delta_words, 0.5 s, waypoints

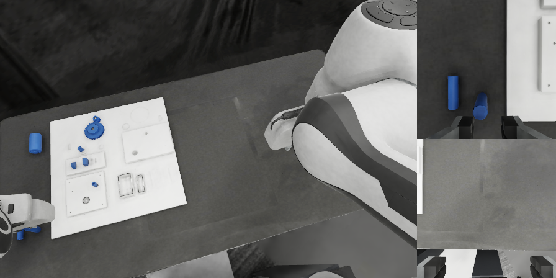R 198 474 228, 2 100 -3, 96 -1 29, 77. L -478 714 93, 1 100 -2, 97 0 26, 24. Camera 790, -1 90 43, 100 1 0

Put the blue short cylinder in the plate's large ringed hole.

R open 1 L left 8 down 9 away 1 tipaway 1
